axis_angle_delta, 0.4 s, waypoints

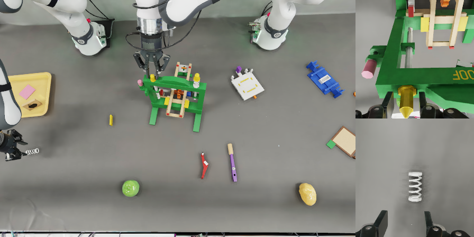R 642 -715 105, 2 -2 -100, -98 -20 -1, 45. L 395 -89 319, 49 -8 -87, 16 99 0, 32. Camera 827 39 1061, -32 -4 -95, 0 100 -4

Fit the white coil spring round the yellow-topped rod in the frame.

right position: 0.0 0.0 0.0; gripper: 4.6
left position: 0.1 0.1 0.1; rotation: -0.54 0.06 0.84 0.1; gripper: 0.0
